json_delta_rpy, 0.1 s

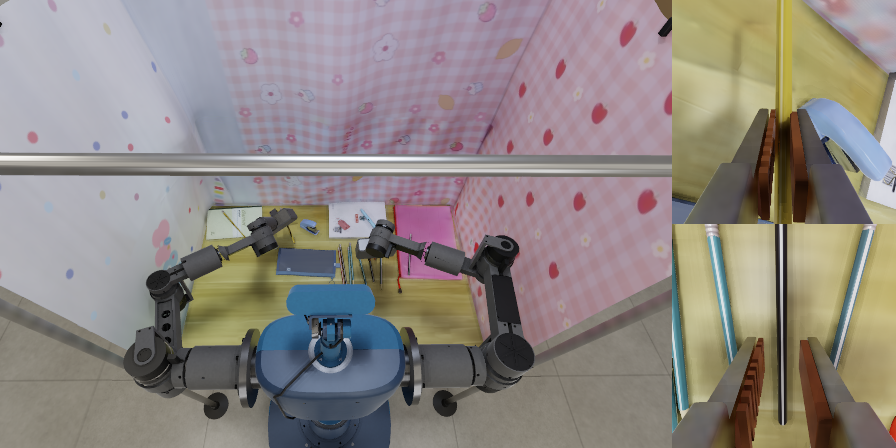R 445 -159 60, 18 2 -98, 9 -100 0, 15. L 583 171 92, 57 -18 -80, 36 -82 44, 6. Camera -172 3 1196, 56 -2 -83, -1 -100 2

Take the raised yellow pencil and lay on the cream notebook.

{"right": {"position": {"x": -0.1, "y": -0.4, "z": 1.0}}, "left": {"position": {"x": 6.6, "y": 25.9, "z": -3.2}, "rotation": {"roll": 3.0, "pitch": 1.1, "yaw": 2.2}, "grip": 0.00}}
